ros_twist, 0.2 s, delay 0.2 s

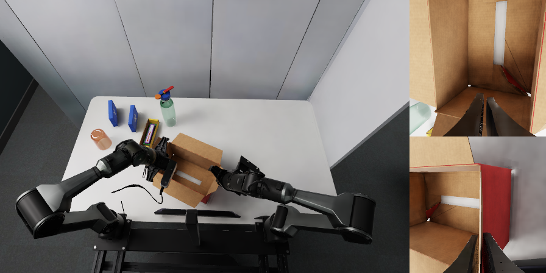R 145 -95 164, 38 37 -85, -37 -78 -50, 3. L 208 109 180, 31 -28 -91, -87 31 -39, 0. Camera -158 -40 978, 51 1 -86, 2 -100 0

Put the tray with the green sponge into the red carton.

right_twist: {linear: {x: -0.004, y: -0.007, z: 0.011}, angular: {x: -0.01, y: 0.00, z: 0.00}}
right_gripper: {position: 0.060}
left_twist: {linear: {x: 0.079, y: 0.043, z: 0.049}, angular: {x: -0.25, y: 0.00, z: 0.64}}
left_gripper: {position: 0.073}
